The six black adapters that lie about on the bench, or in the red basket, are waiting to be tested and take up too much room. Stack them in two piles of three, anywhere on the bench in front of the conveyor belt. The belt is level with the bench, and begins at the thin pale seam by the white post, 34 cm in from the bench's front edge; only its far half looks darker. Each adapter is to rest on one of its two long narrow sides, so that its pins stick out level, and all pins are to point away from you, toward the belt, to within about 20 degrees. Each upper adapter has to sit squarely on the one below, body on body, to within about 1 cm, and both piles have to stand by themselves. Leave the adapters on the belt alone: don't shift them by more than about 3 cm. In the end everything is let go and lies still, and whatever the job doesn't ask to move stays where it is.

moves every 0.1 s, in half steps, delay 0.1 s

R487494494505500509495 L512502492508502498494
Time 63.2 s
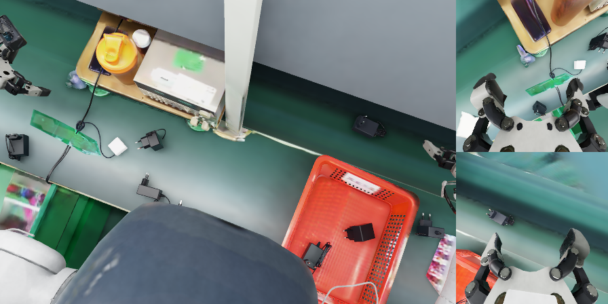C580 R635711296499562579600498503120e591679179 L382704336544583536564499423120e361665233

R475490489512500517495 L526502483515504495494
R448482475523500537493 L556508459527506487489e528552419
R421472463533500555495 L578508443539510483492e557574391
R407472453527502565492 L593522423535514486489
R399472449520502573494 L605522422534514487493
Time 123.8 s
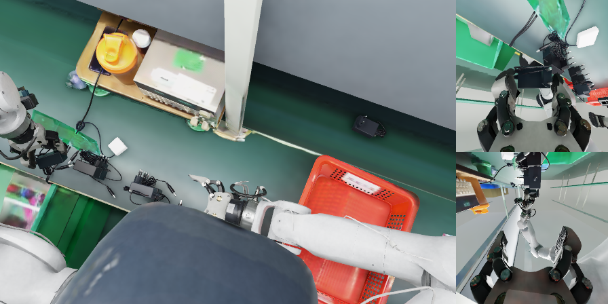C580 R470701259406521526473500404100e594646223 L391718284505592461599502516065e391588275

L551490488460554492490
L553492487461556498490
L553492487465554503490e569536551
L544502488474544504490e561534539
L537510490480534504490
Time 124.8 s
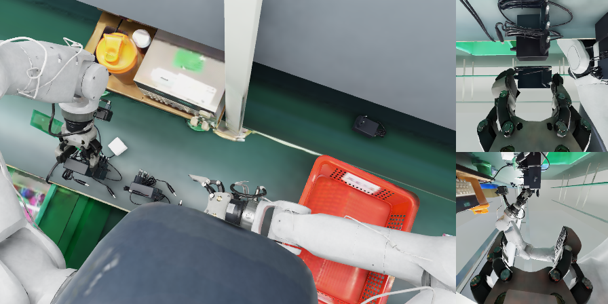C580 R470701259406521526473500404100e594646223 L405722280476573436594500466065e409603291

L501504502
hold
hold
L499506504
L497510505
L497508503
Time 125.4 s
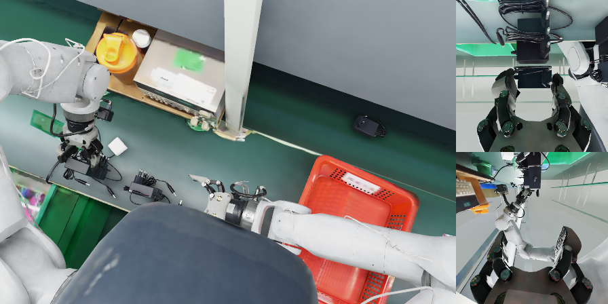C580 R470701259406521526473500404100e594646223 L405723280476573436594500465065e410604292

L501506502
L501508502
L500508500
L500506500
L501506502
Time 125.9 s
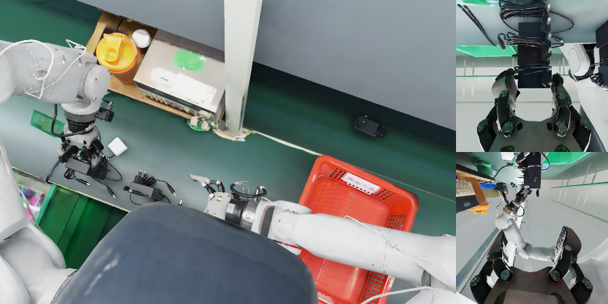C580 R470701259406521526473500404100e594646223 L405725280476573436594500465065e410606292

L501506502
L500506500
L500500500
hold
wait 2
L500500500500500500522
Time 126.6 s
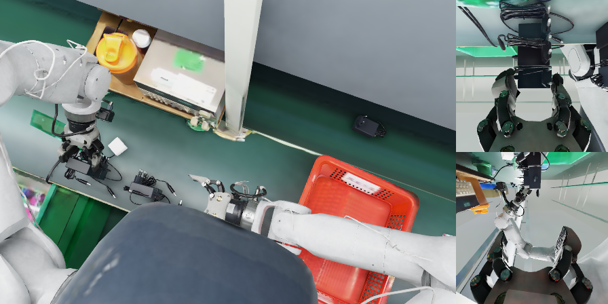C580 R470701259406521526473500404100e594646223 L405725281476573436594500465065e410606292

L500500500500500500522
L501500502500500500518
hold
L501490508
L505482515
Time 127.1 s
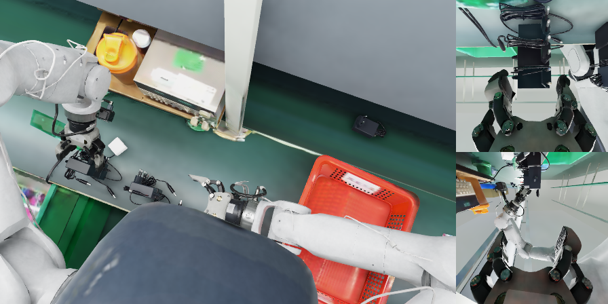C580 R470701259406521526473500404100e594646223 L405724281476573436594500465085e410604292

L511464534
L517450547
L512462532519500494500
L505478509532500488500
L496474489537500486500
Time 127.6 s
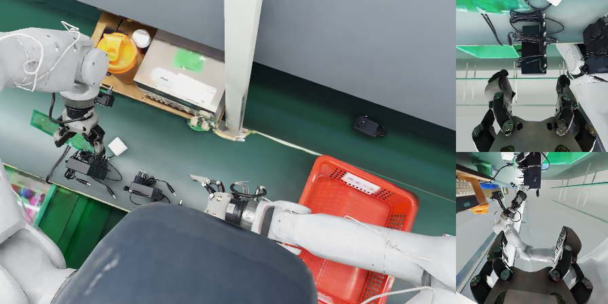C580 R470701259406521526473500404100e594646223 L407716287480583448594500465085e406594285

L499470490543500484500
L509446510533498485535
L517428532524498490535
L516440541515500495522
L509458529506500498505e488484477
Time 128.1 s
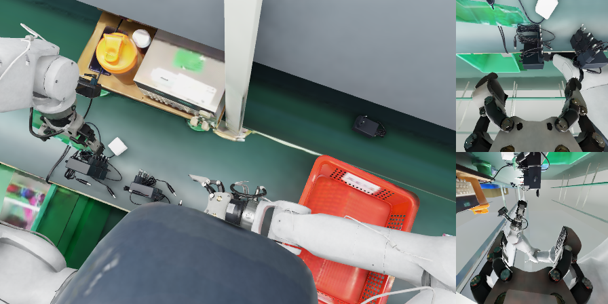C580 R470701259406521526473500404100e594646223 L409703292488594468594500465120e398580273

L503480516e488496489
L505494509
hold
hold
hold
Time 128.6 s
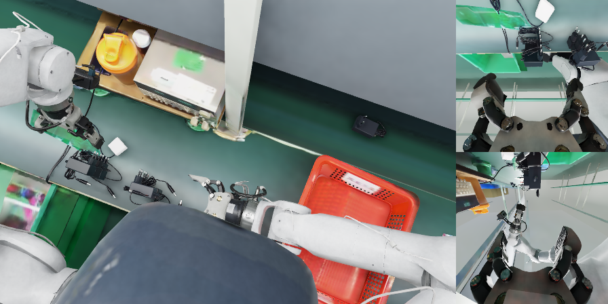C580 R470701259406521526473500404100e594646223 L409702293488594469594500465120e397579271

hold
hold
hold
hold
hold
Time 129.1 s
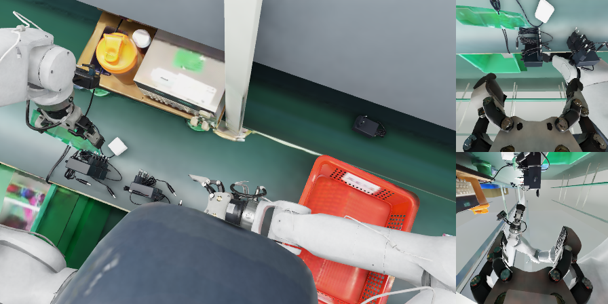C580 R470701259406521526473500404100e594646223 L409702293489594469594500465120e397579271

hold
hold
hold
hold
hold
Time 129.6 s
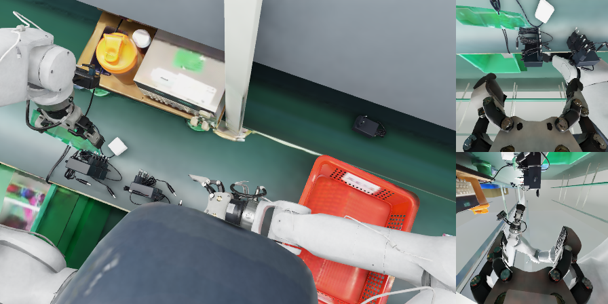C580 R470701259406521526473500404100e594646223 L409702293489594469594500465120e397579271

done
